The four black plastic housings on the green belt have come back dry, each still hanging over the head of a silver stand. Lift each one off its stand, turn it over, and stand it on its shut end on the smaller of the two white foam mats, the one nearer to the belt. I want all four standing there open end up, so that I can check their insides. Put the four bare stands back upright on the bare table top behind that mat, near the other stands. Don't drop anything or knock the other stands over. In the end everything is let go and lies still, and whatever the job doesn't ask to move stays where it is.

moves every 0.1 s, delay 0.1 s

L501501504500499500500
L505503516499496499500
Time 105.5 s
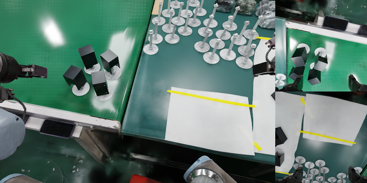C558 R594621340503588547400502502088 L408621344500587549400499501087

L511508533498492499500
L519514555497486499500
L528522576496481499500
L538534594496476499500
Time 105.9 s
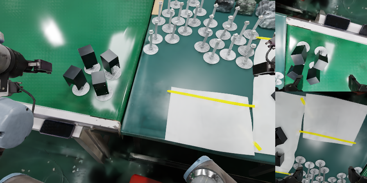C558 R594621340503588547400502502088 L410623350497588547400500495087

L548546608496472499500
L540540587497478499500
L548551591498476500500
L555562594499474501500
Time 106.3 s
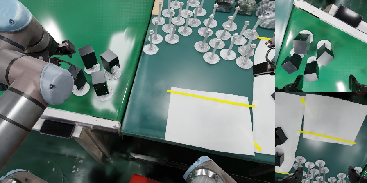C558 R594621340503588547400502502088 L421632373489590542403500475087

L545552574500479501500
L553565579501477501500
L558576579503477502500
L548562562503482502500
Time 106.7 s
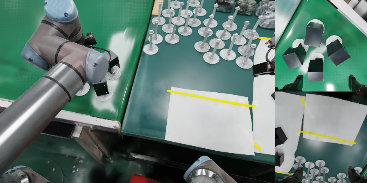C558 R594621340503588547400502502088 L433646392480590539410499457087

L552572562504481502500
L552575557504481502500
L552578553505481502500
L548574546505483502500
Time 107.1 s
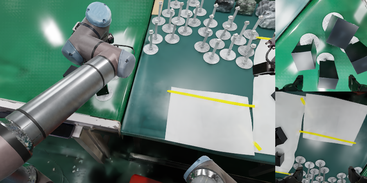C558 R594621340503588547400502502088 L444660405474589537417499444087

L538559534504487502500
L525540522503491502500
L515524513502495501500
L508512507
